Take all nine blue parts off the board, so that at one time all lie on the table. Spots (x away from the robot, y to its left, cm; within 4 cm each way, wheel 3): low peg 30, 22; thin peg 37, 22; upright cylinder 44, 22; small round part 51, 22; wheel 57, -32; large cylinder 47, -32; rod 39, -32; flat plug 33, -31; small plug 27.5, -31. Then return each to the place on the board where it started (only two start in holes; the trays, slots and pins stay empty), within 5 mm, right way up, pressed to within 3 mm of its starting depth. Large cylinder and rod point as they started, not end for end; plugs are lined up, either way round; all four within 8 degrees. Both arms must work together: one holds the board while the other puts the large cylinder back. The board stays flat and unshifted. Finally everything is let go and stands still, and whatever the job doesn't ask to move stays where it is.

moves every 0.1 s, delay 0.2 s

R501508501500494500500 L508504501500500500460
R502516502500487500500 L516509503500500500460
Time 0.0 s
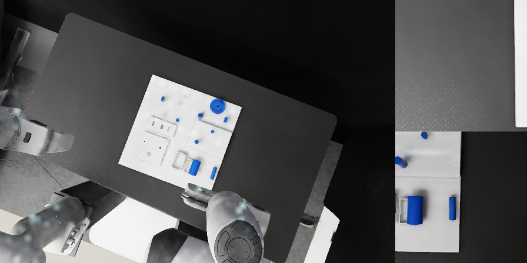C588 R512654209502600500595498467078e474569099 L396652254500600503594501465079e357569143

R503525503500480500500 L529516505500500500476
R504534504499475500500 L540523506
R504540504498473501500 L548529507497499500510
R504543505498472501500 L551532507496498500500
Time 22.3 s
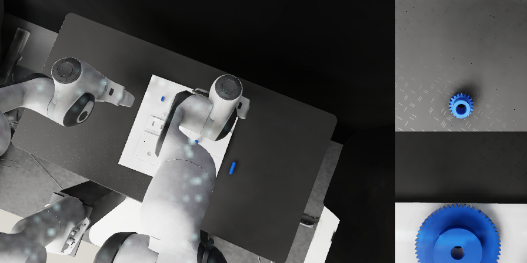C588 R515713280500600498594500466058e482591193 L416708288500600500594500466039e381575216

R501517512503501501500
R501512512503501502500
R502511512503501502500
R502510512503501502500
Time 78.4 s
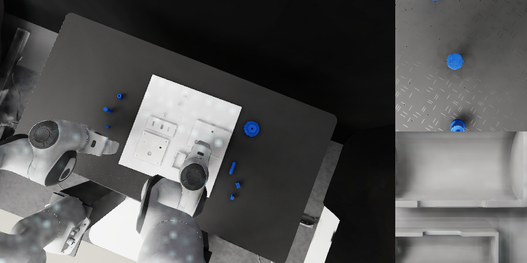C588 R492723223500600500535500594076e484574174 L403709248500600498594499467061e377564192

R500500497 L494490492
R500500497 L494490493
R500500497 L496491496
L498493500
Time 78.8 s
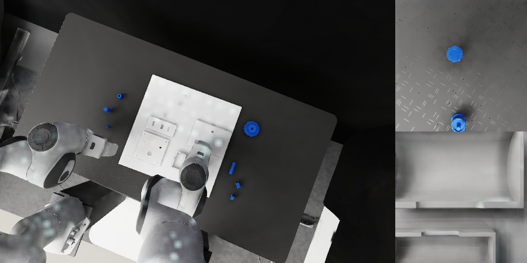C588 R492723223500600500535500594076e484574174 L403708246500600498594499466061e376564190

L500496502
L501499502
L501501502
L501503501
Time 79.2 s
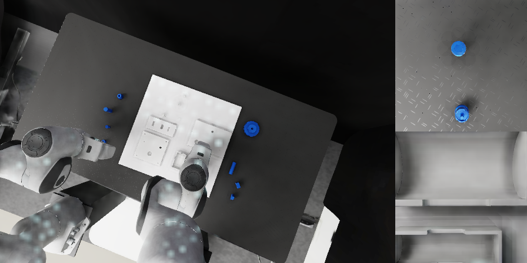C588 R492723222500600500535500594076e484574174 L402706245500600501594500466061e375563186

L501503501
L501503501
L501503501
L501503501
L501503501
L501503501
L501503501
L501503502
L501502502
L501501503
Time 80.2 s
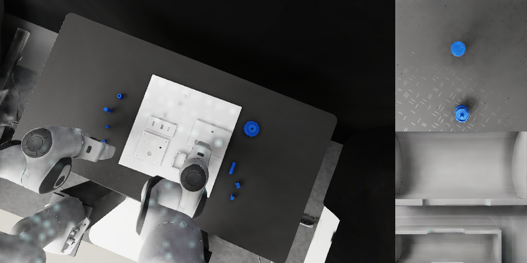C588 R492723222500600500535500594076e484574174 L402706245500600501594500465061e375563185

L501500503
L500500502
hold
hold
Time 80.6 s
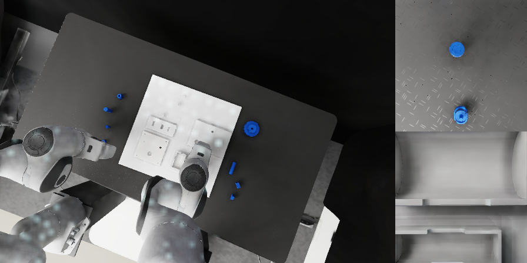C588 R492723222500600500535500594076e484574174 L402706245500600500594500465061e375563187

hold
hold
R500500500499500500460
R500500500499500500460
R500500501500500500460
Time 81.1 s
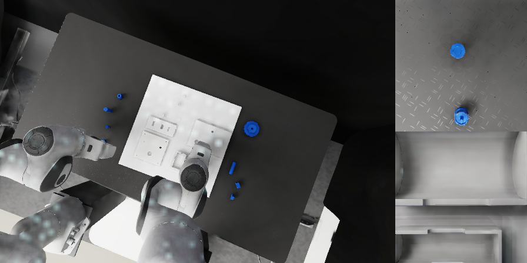C588 R492723222500600500535500594069e484574174 L402706246500600500594500465061e375563187

R499500502500499500460
R499500502500499500460
R499500502500500500460
R499500502
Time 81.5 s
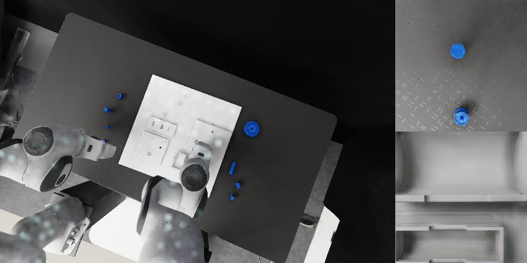C588 R493723222500600499535501594060e484574174 L402706246500600500594500465061e375563187

R499500502
R499500502
R499500502
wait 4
R502493497
R503485495
R509474496
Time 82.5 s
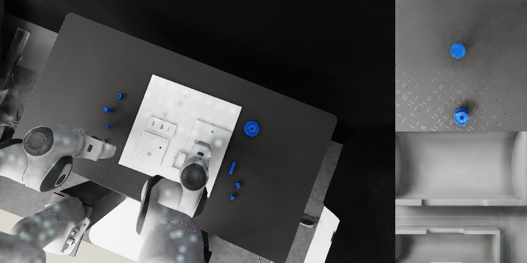C588 R493722223499600499535501594060e484574173 L402706246500600500594500466061e375563187

R513465498
R524468500
R533474500
R539485501
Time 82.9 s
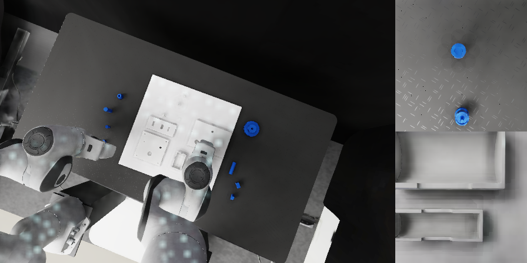C588 R496717224500600499535501594060e484571169 L402706246500600500594500466061e375563187

R544493502
R548499505
R551501508
R552503510
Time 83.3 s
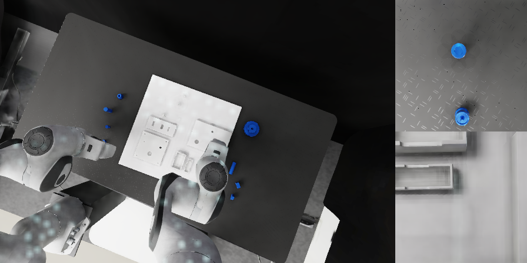C588 R506711225499600500537501593060e488568163 L402706246500600500594500466060e375563187

R552506511499497499490
R551510511
R551512512
R551515512
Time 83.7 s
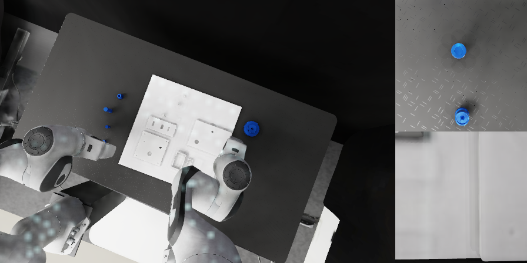C588 R520709227499600501536500593060e492569163 L402706246500600500594500466060e375563187

R551516513
R551520512
R547523512
R536523509
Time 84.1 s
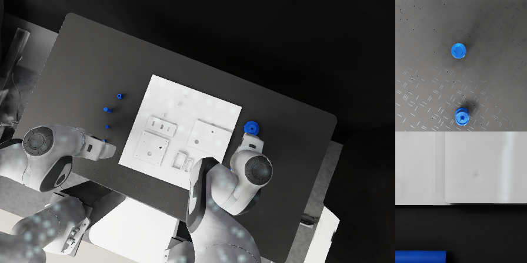C588 R533709230500600500535500594060e496571167 L402706246500600500594500466060e375563187

R526528508
R517530507
R512531506
R511529505
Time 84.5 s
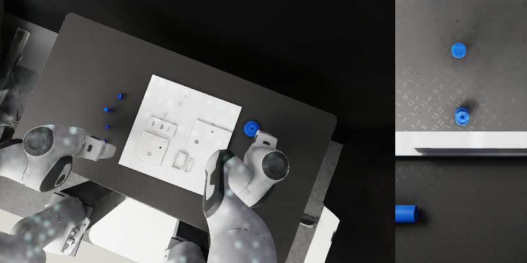C588 R544712232500600500535500594060e499575172 L402707246500600500594500466060e375563187

R510527504
R509524503
R507523503
R506519503
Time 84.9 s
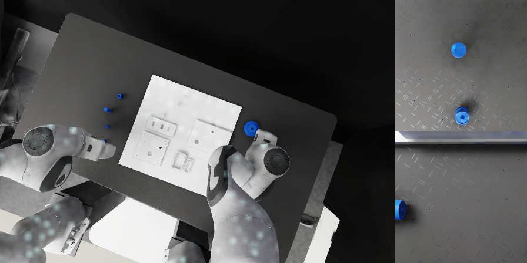C588 R545717233499600498535502594060e501578176 L402707246500600500594500466060e375563187

R506516503
R506514502
R506512502
R506512502
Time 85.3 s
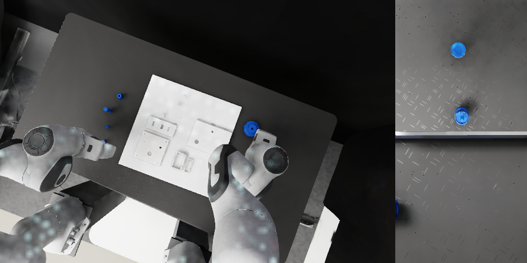C588 R545719233499600498535503594060e502580179 L402707246500600500594500466060e375563187

R505511501
R504509501
R502505501
hold
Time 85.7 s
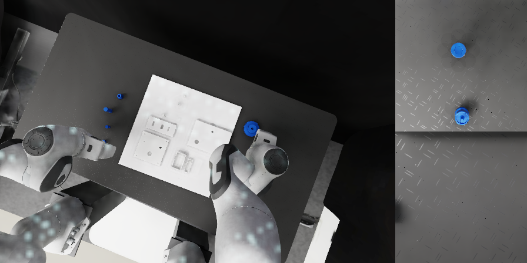C588 R546722233499600499534501594060e504581180 L402706246500600500594500466060e375563187

R499500501
R499501500
R499503499
R499505499
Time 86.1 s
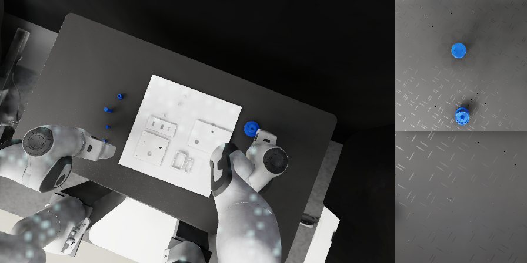C588 R547723234500600499534501594060e504582181 L402706246500600500594500466060e375563187

R500504498
R500503499
hold
hold
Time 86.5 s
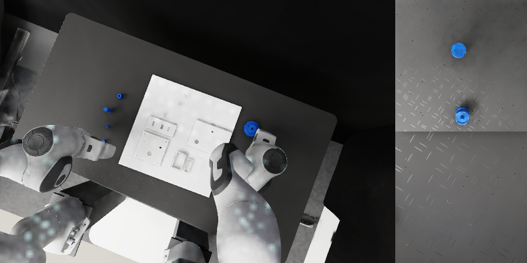C588 R547724234500600499534501594060e505583182 L402706246500600500594500466060e375563186

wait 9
R500499499500500500519 L501506501
R500497499500500500519 L502513502
R500497499500500500519 L502520503
R500496499 L503528504
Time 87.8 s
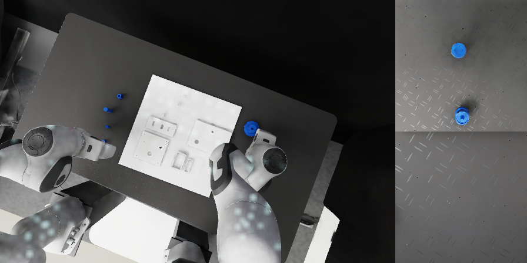C588 R547724234500600499534501594067e505583182 L402706246500600501594500465060e375563187

R500495500 L504534504
R500494501 L504537505497499500500
R499486499 L503538506497498500500
R498477498 L503536508497498500500
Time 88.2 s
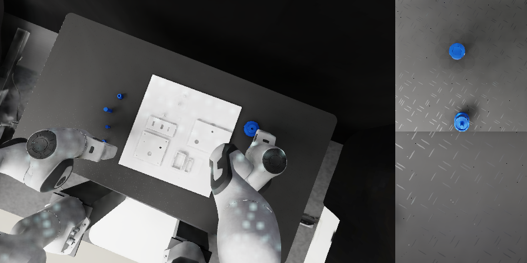C588 R547725233499600499534501594076e505583182 L402710245500600503594501465060e376564192

R497464497 L504536508497499500500
R496450495 L505537507
R487450485 L505533505
R478455475 L504529504
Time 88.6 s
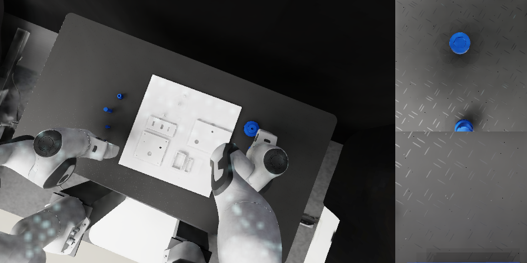C588 R548724234500600500535500594076e505582181 L401716245501600502594500466060e379567201

R474465470 L503524503
R472476468 L502518505
R474483470 L502514506
R476487473 L502512506
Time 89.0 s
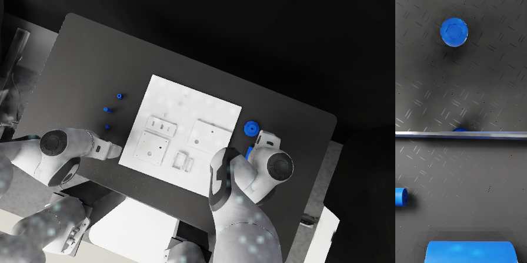C588 R546713231500600501533499594076e501576173 L402722245501600500594499465060e382571209

R479488476 L502511506
R482488480 L502511506
R485488483 L503511505
R485487484 L502510503
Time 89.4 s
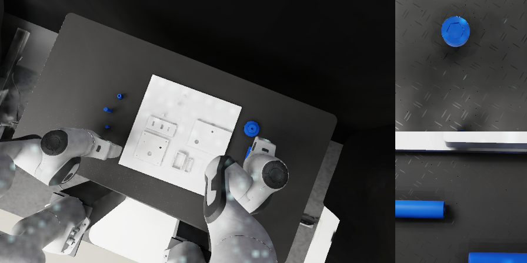C588 R542713226499600500533501594076e500573170 L402723245501600501594499466060e383572210

R485487484 L501507501
R484488484 L500503500
R485488485
R487488488 L499497500
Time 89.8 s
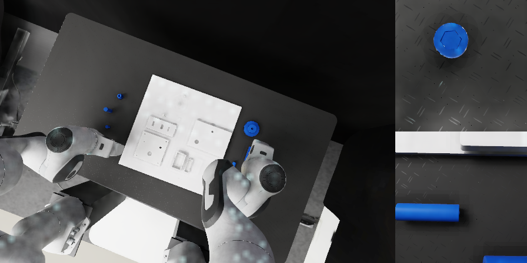C588 R541712224499600499533501594076e499572168 L403726246500600500594500466060e385574213

R488488490 L499496500
R490488491 L499496500
R490488492 L499496500
R490489492 L499496500
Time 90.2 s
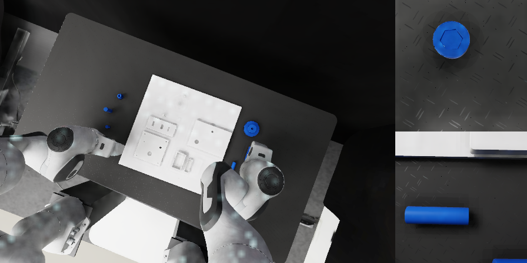C588 R540712222499600499533501594076e499572167 L403727246500600499594500466060e385575214

R490489493 L499496500
R493490496 L499496500
R496493498 L499496499
R500496500 L499496499
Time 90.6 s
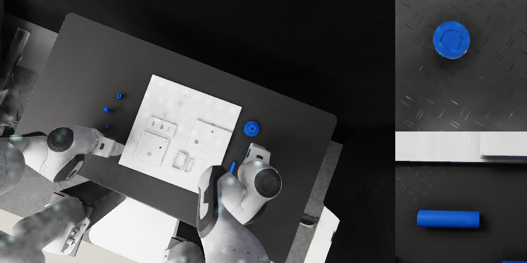C588 R538711220500600499534501594076e498570165 L403727246500600499594500466060e385575214

R502500501 L499497498
R503502501 L499498497
R502503501 L498499497
R502503501 L498500497
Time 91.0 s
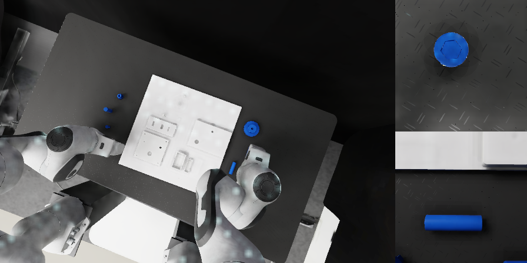C588 R537709220500600500534500594076e497569162 L403726247501600500594500466060e385574213

R502503502 L499500498
R502503502
R502503502
R502503502
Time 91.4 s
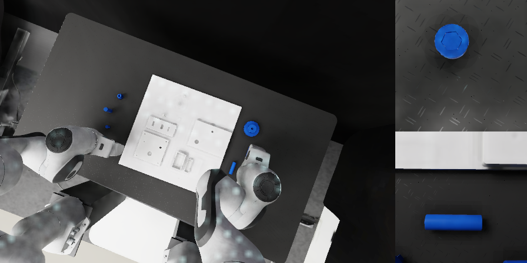C588 R537709220500600500534500594076e497569162 L403726246501600500594500466060e385574213

R502503502
R502503502
R502503502
R502502502
R501501502
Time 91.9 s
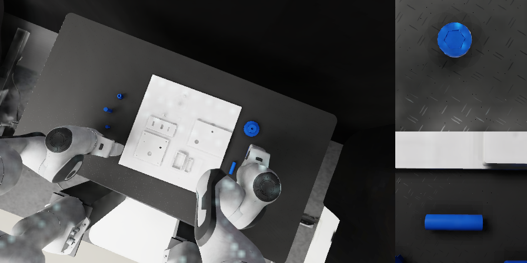C588 R537709220500600500534500594076e497569162 L402726246500600500594500466060e384574213

R500501501
hold
hold
hold
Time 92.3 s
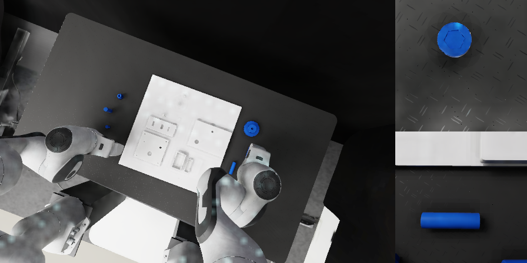C588 R537710220500600499534500594076e497570163 L402726246500600500594500466060e384574213

hold
R495504502 L500500500500500500460
R491508503 L500500500500500500460
R485518506 L500500500500500500460
R482526508 L500500500500500500477
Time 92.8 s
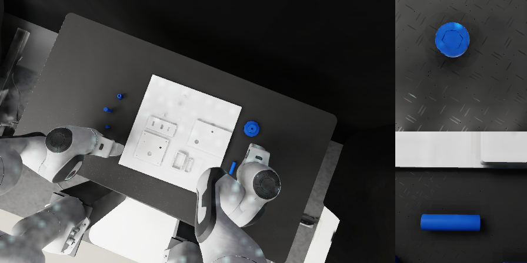C588 R537710220500600499534501594076e497570163 L402726246500600500594500466044e384574213

R485532508 L499492499500500500489
R490536507501503499500 L498483497500500500489
R497534504501503499500 L505473499500500500489
R502530501 L512464501
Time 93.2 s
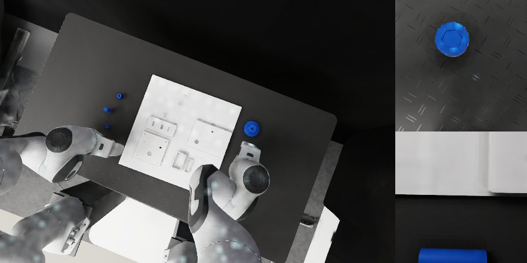C588 R530716222499600498533502594076e497572169 L403725246500600499594499466011e384573212

R504522499 L523466505
R504515498 L532471507
R505507498503499499500 L539482509
R505502500503499499500 L545491512
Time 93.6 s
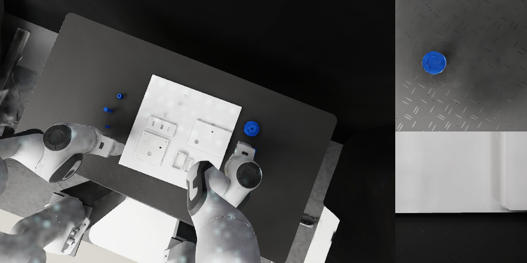C588 R529724222499600497536503593076e499577176 L406718247500600499593500464011e380569205

R505500500503499499500 L549499513
R505499501503499499500 L552504513
R504499501503499499500 L554508513
R505499500503498499500 L555512513
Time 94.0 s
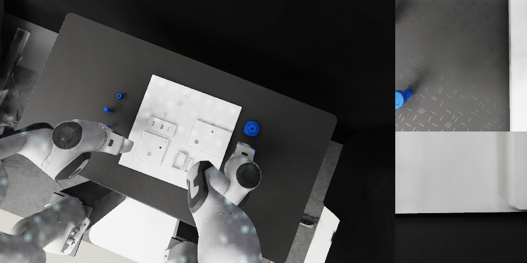C588 R529726222499600497537504593076e500578178 L417711251499600502594501465011e381567199

R504498500502498499500 L555514514497499499490
R503498498 L555516514497499499490
R501498498501499499460 L555516514
R500499498501499500460 L555516514
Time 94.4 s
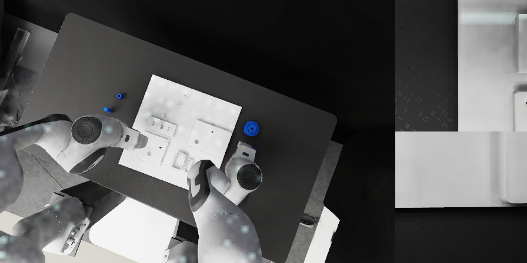C588 R530725222499600499536501593076e500578178 L430709254500600502594501465011e385569201

R500499498500500500460 L555516514
R499499497500500500460 L555516514
R499492496500500500460 L555516514
R498485494500500500460 L555516514
